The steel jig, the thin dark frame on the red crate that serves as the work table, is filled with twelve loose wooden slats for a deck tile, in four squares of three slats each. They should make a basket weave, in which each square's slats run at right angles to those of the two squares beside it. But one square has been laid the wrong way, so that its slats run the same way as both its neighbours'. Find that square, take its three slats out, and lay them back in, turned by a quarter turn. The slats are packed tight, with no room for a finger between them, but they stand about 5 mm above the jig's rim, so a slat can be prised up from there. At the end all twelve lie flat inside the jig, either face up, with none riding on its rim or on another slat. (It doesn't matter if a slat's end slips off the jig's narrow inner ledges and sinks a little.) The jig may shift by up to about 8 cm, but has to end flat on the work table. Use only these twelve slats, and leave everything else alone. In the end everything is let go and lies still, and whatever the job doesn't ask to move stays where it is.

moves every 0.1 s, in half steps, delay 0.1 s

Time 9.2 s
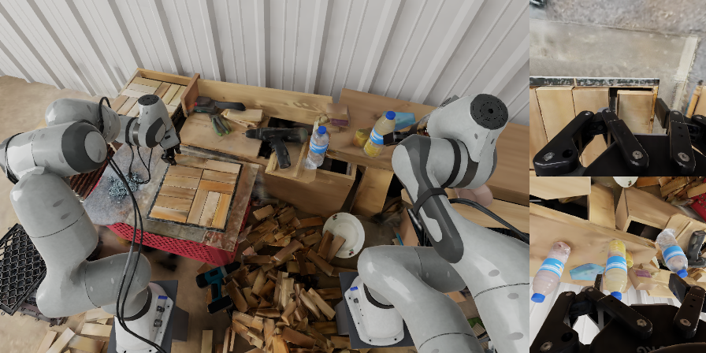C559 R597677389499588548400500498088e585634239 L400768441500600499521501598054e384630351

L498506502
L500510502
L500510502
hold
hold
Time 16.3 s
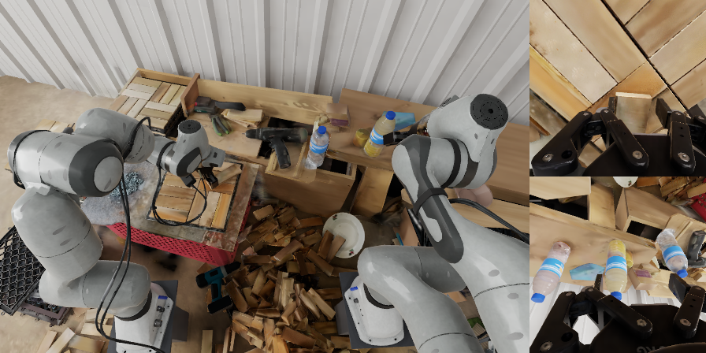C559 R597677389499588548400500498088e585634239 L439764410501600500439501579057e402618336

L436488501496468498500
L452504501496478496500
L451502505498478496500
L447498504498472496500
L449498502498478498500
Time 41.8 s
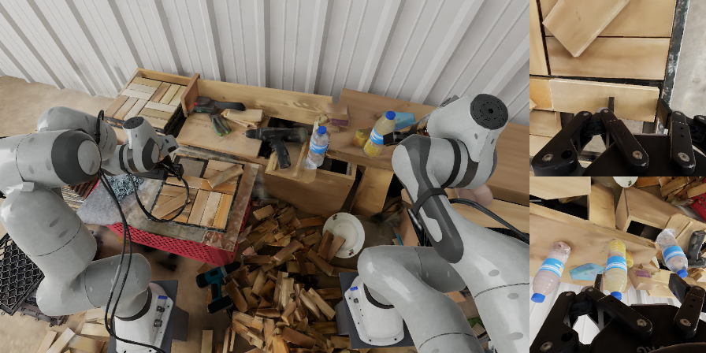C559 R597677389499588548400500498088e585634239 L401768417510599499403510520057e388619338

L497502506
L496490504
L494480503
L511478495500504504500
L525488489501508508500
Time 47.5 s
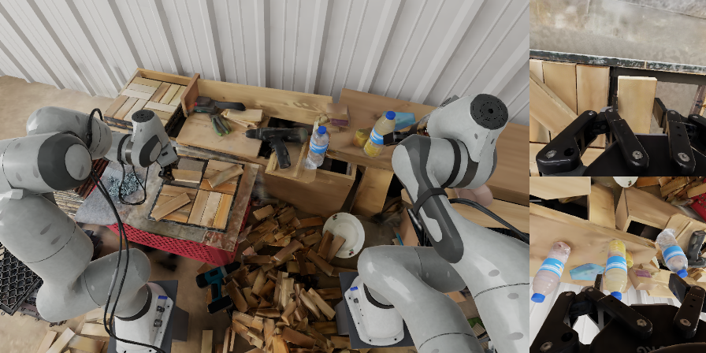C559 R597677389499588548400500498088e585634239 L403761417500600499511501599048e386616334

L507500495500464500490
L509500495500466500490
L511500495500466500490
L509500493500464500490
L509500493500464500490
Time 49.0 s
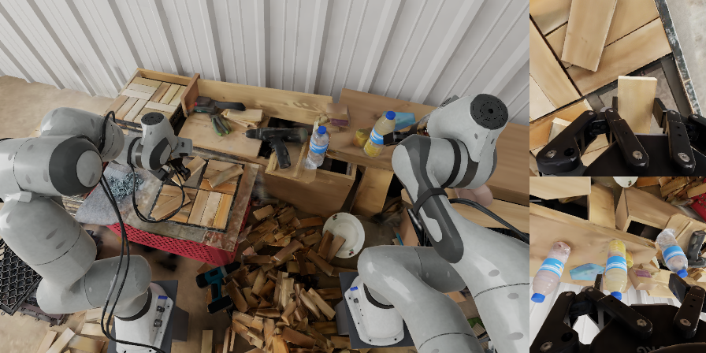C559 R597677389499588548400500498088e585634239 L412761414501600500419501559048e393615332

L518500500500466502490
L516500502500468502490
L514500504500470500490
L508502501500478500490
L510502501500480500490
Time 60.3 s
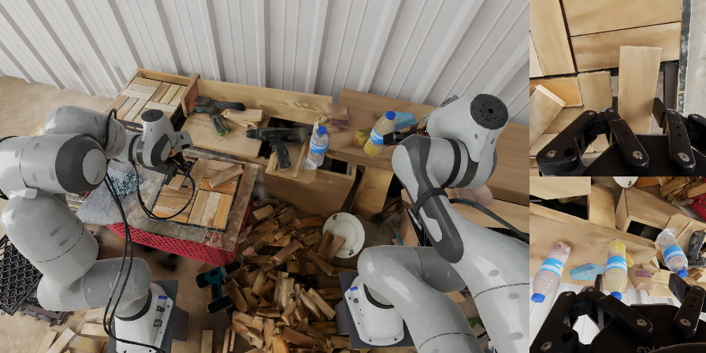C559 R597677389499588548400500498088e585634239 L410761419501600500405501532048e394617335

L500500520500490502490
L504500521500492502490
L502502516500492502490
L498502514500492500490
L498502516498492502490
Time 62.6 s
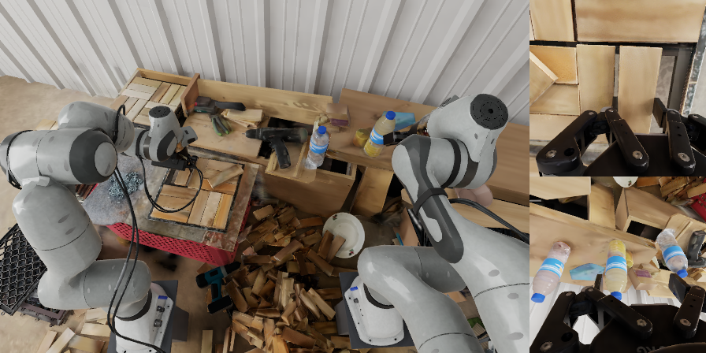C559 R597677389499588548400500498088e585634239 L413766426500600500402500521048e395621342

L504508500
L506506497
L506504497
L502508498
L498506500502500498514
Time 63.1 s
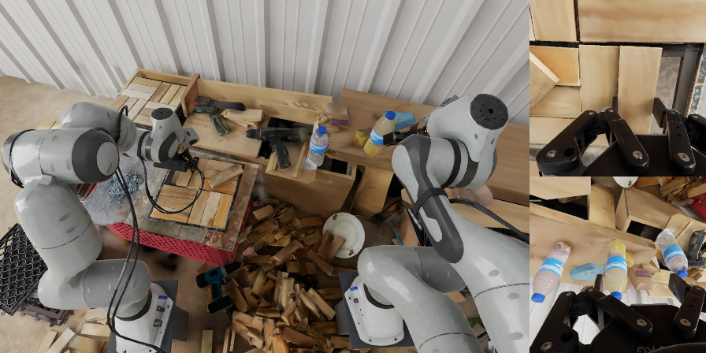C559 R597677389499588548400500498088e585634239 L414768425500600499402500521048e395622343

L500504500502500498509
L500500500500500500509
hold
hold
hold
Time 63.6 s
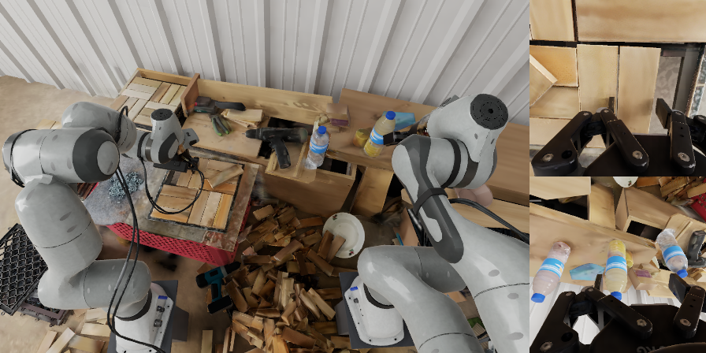C559 R597677389499588548400500498088e585634239 L414768425500600500402500521057e395622343

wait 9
L508480499500508500500
L515460496500514500500
L533456490500524500507
L548470485500530500507
L562492485498532498506
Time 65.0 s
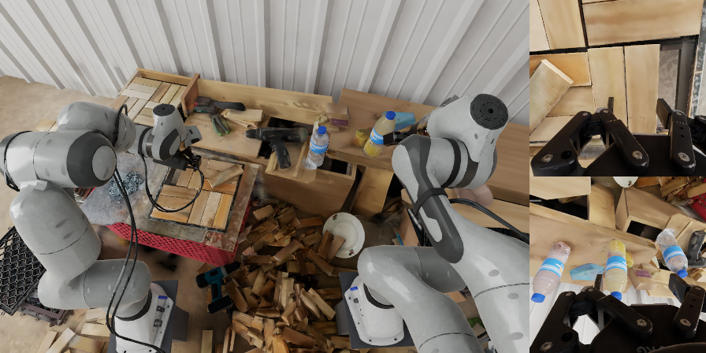C559 R597677389499588548400500498088e585634239 L419762424500600501406500534061e396619339

L564498485498532500500
L564498487500532500500
L566500489500534500500
L566500489500534500500
L563500491500532500500
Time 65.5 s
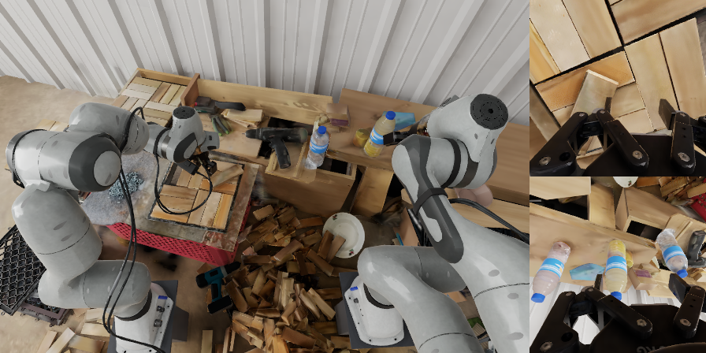C559 R597677389499588548400500498088e585634239 L438761420501600500423500564064e400619339

L537500494498518502500
L529500495498514502500
L530500497500518500500
L541500492500518500500
L529500495500514500500
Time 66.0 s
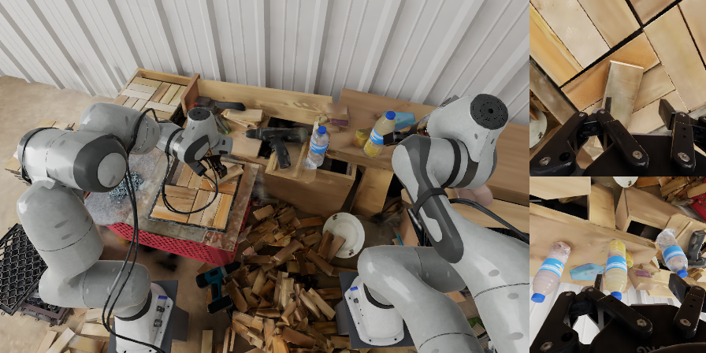C559 R597677389499588548400500498088e585634239 L449761418501600500436500577064e403621340

L516500500500510500500
L514500498500510500500
L516498498500510500500
L516498498500508500500
L514500500498506500500
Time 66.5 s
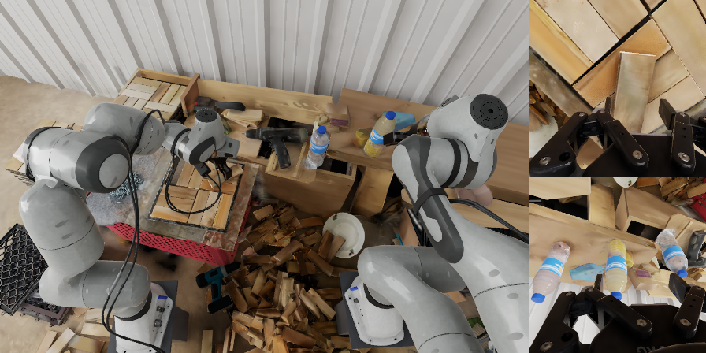C559 R597677389499588548400500498088e585634239 L454761417501600500443500582064e404621341

L512500499498506500500
L512500499500506500500
L506500499
hold
hold
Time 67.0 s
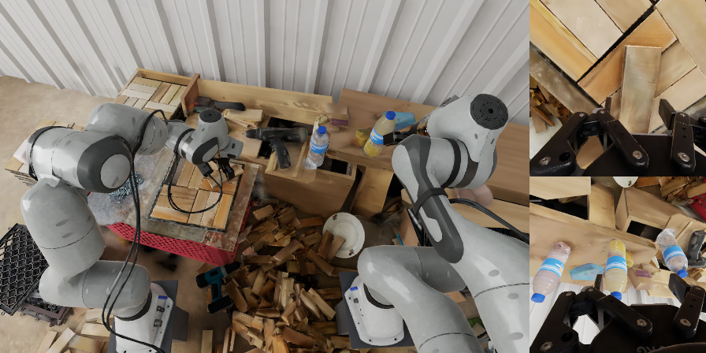C559 R597677389499588548400500498088e585634239 L456761417501600500446500584064e405622341

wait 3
L500508502500502500500
L500516504500504500500
L499522506
L497520508500504500500
L497514506
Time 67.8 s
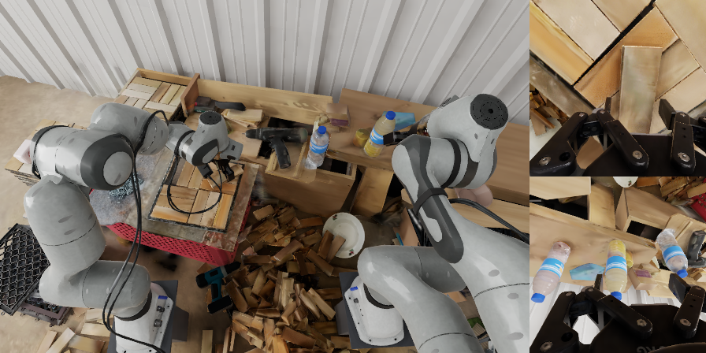C559 R597677389499588548400500498088e585634239 L455765417501600500448500585064e405623343

L500510504
L500504502
hold
L500500500500500502460
L500500500500500502460
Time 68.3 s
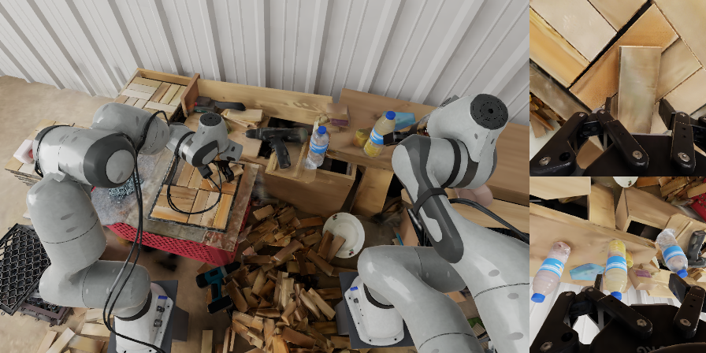C559 R597677389499588548400500498088e585634239 L455767418501600500448500586063e405624345

L500498500500500500460
L500498502500500500460
L500498500500500500460
L502498500500500500460
L500492500500500500460
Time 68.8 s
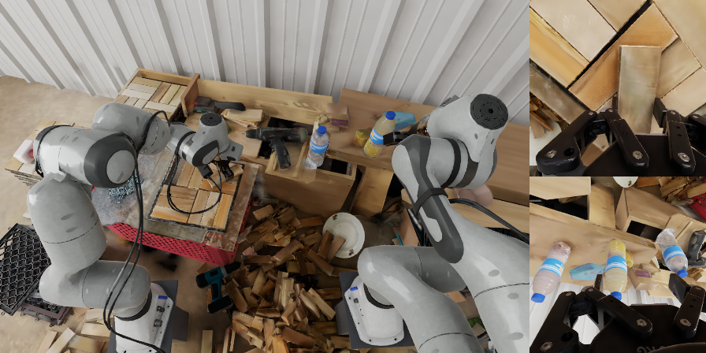C559 R597677389499588548400500498088e585634239 L455766418500600500448500586048e405624344

L500486500
L500480498
L500478496
L498486498
L498494498
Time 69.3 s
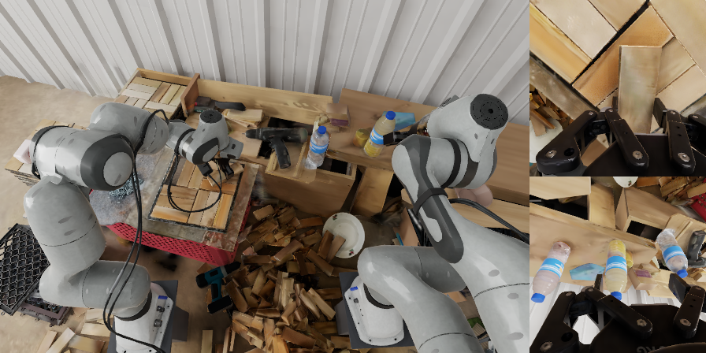C559 R597677389499588548400500498088e585634239 L455763418500600500448500586048e405623343

hold
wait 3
L475500503498490500490
L453500509498480500490
L432498515500476500490
L432498513502474500490
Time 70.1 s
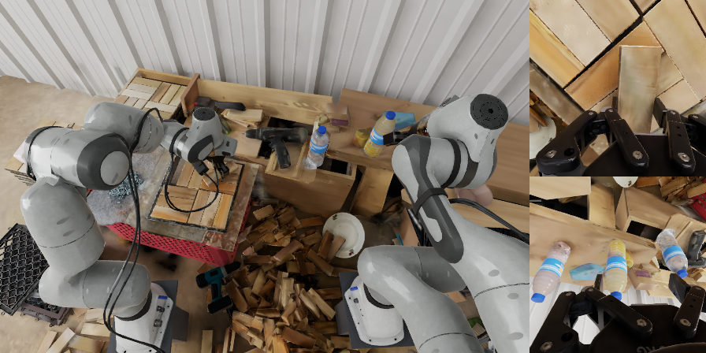C559 R597677389499588548400500498088e585634239 L448762419500600499440501580048e403622342

L451498509502478500490
L449498508500478500490
L442498512500474500490
L445498510500480500490
L447498510502480500490
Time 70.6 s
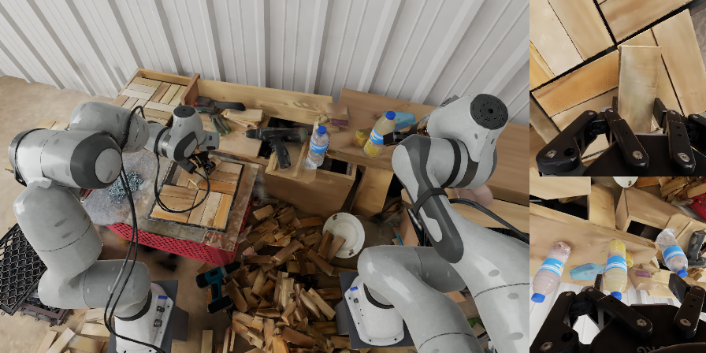C559 R597677389499588548400500498088e585634239 L431762423500600499423501563048e398620340

L447498510502476500490
L445496510500480500490
L445498510500480500490
L444498512500474500490
L447498510500478500490
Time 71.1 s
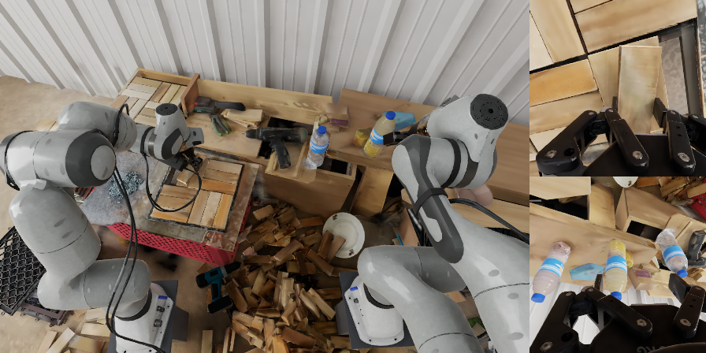C559 R597677389499588548400500498088e585634239 L418762425501600500412501547048e395620340

L453498511500482500490
L461496510500482500490
L459496510500484502490
L465498506500486500490
L483498504500492500490
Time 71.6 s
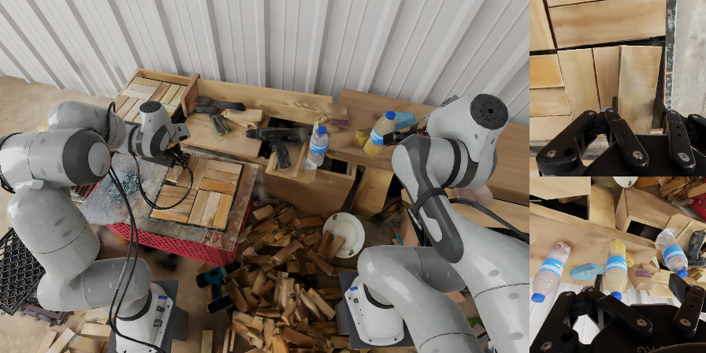C559 R597677389499588548400500498088e585634239 L406762428501600500405501531048e392620340

L485498504500494500490
L485498504500494500490
L481500504500492500490
L485500504500494500490
L487500505500494502490
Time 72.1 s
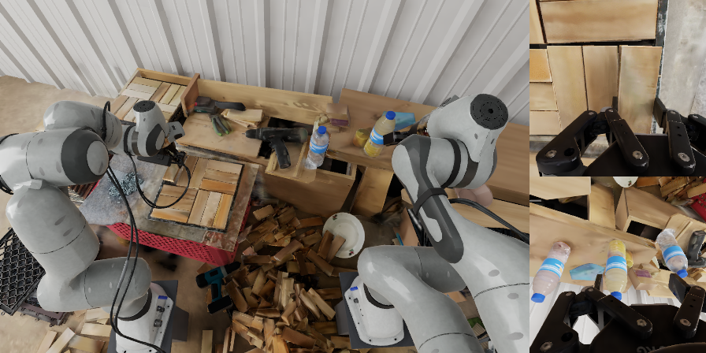C559 R597677389499588548400500498088e585634239 L402761428501600500403501525048e391620340

L487500505500494502490
L485500504500494500490
L490500503
L496500504
hold
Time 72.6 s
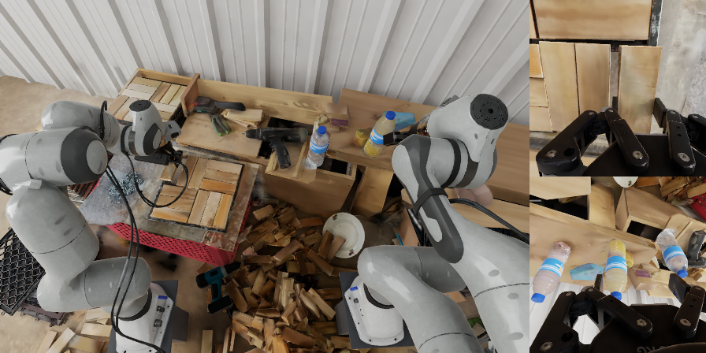C559 R597677389499588548400500498088e585634239 L398761429501600500402501521048e391620340

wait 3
L508508499
L517516496
L512512497
L502512498
L494512499
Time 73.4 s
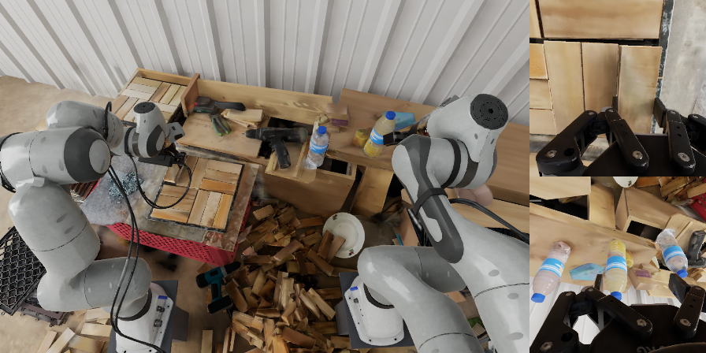C559 R597677389499588548400500498088e585634239 L401764429501600500402501521048e391621342

L498518500
L500516502
L500510502
L502506500
L502504498
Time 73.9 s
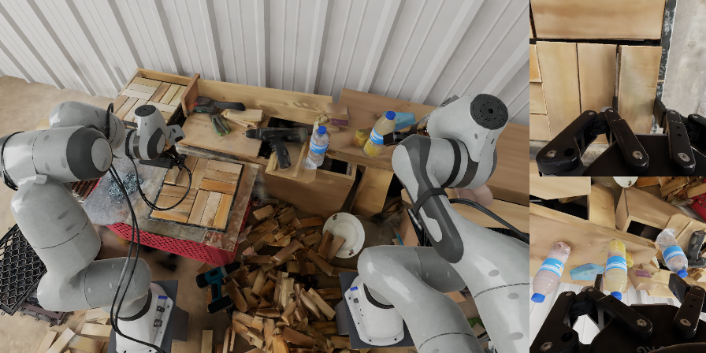C559 R597677389499588548400500498088e585634239 L401767428501600500402501521048e391622343

L500506498
L498508498
L498508500502500502514
L500504500502500502509
L500498500500500502509
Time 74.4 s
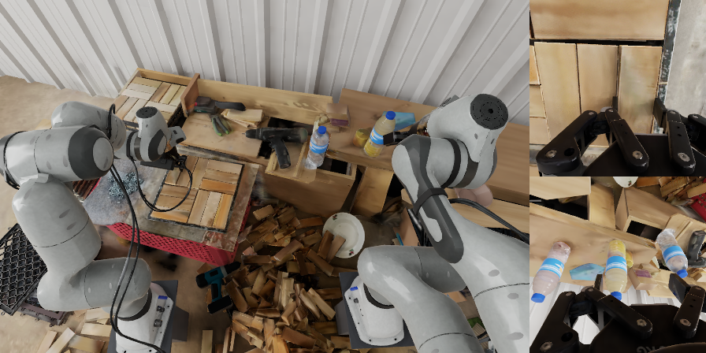C559 R597677389499588548400500498088e585634239 L402768428501600500402501521053e391623344

hold
hold
hold
hold
hold
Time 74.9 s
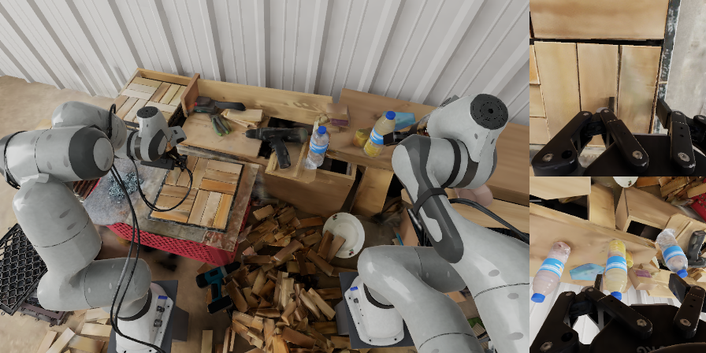C559 R597677389499588548400500498088e585634239 L401768428501600500402501521057e392622343

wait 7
L500480500
L500460500
L514436504500500498531
L530428505500500498531
L545422511500500498528
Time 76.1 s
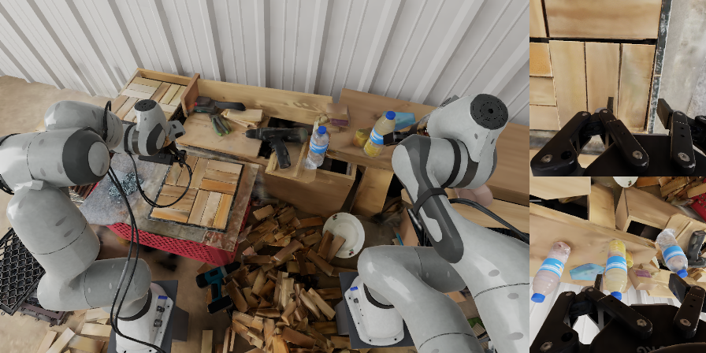C559 R597677389499588548400500498088e585634239 L404757429500600501402500521068e393618337

L553418514498500500519
L555418514498500500510
L553420516
L541438513
L533452510
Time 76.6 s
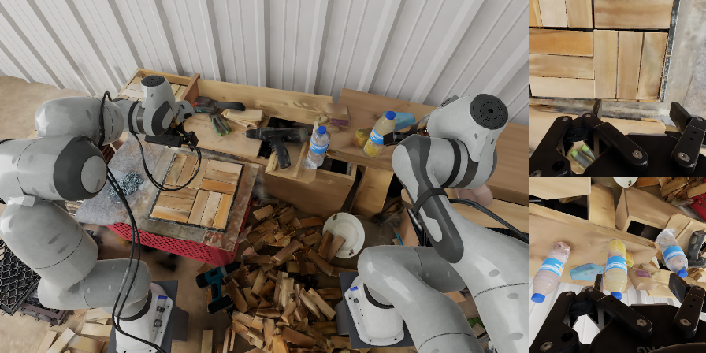C559 R597677389499588548400500498088e585634239 L417735433500600501402500521088e396614330

L515480506
L506494503
hold
hold
hold
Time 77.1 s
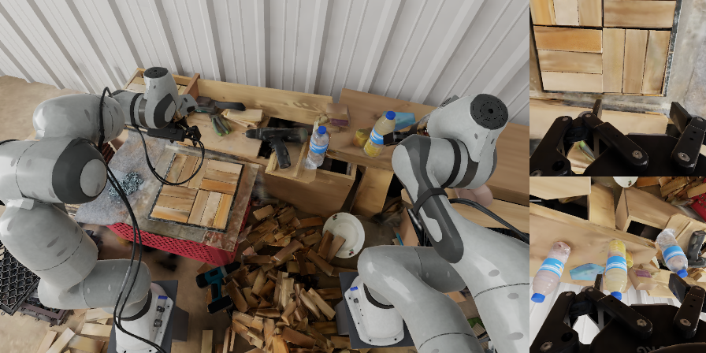C559 R597677389499588548400500498088e585634239 L419733433500600500402500521088e397613328

hold
hold
hold
hold
hold
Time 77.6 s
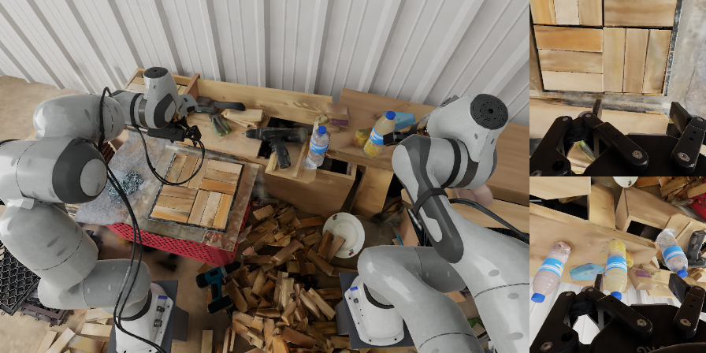C559 R597677389499588548400500498088e585634239 L419733433500600500402500521088e397613329

hold
hold
hold
hold
hold
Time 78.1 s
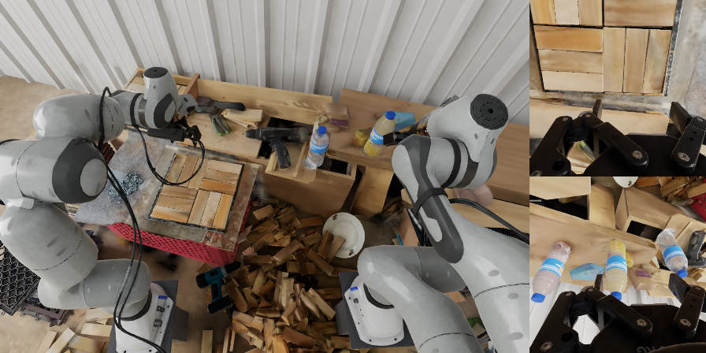C559 R597677389499588548400500498088e585634239 L419733433500600500402500521088e397613329

hold
hold
hold
hold
hold
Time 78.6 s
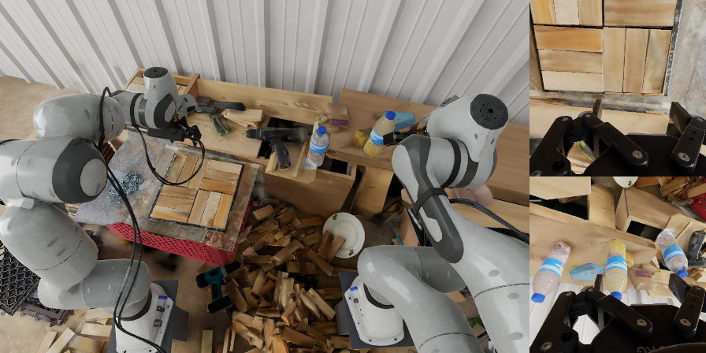C559 R597677389499588548400500498088e585634239 L419733433500600500402500521088e397613329

done
